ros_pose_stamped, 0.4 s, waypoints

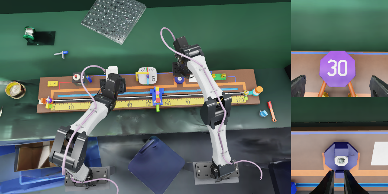R 471 -171 88, 3 1 -100, 0 -100 -1, 11. L 454 165 98, 71 1 -71, 0 -100 -1, 68. Camera 81 24 1084, 27 -1 -96, -5 -100 0
right_pose: {position: {x: 0.4711, y: -0.1713, z: 0.0878}, orientation: {x: -1.000, y: 0.002, z: -0.015, w: 0.004}}
right_gripper: {position: 0.0106}
left_pose: {position: {x: 0.4536, y: 0.1649, z: 0.0981}, orientation: {x: -0.924, y: 0.004, z: -0.383, w: 0.004}}
left_gripper: {position: 0.0684}

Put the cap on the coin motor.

right_pose: {position: {x: 0.4655, y: -0.1737, z: 0.0903}, orientation: {x: -1.000, y: 0.003, z: -0.001, w: -0.001}}
right_gripper: {position: 0.0096}
left_pose: {position: {x: 0.4530, y: 0.1654, z: 0.0976}, orientation: {x: -0.924, y: 0.004, z: -0.383, w: 0.004}}
